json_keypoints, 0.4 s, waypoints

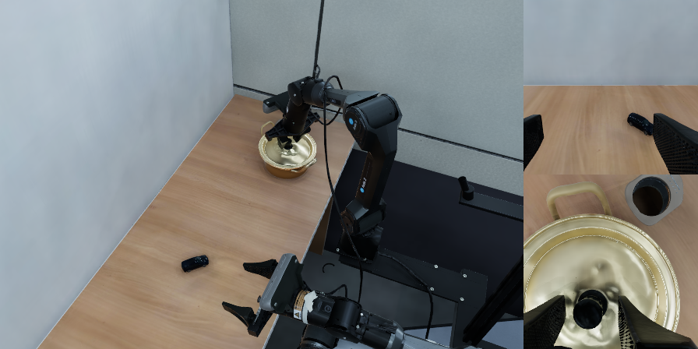R 269 -354 95, 20 -15 -97, -59 -81 0, 46. L 182 149 157, 98 -2 -22, -2 -100 2, 91. Camera -41 556 1007, 27 -62 -74, -92 -40 1
{"right": {"points": [244.9, -335.3, 211.1, 288.3, -327.0, 94.8, 249.5, -380.1, 95.1]}, "left": {"points": [64.6, 151.2, 182.9, 180.8, 93.1, 157.9, 182.7, 204.5, 156.1]}}

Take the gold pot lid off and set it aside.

{"right": {"points": [245.2, -336.2, 202.7, 275.4, -346.2, 86.5, 263.6, -362.5, 86.6]}}
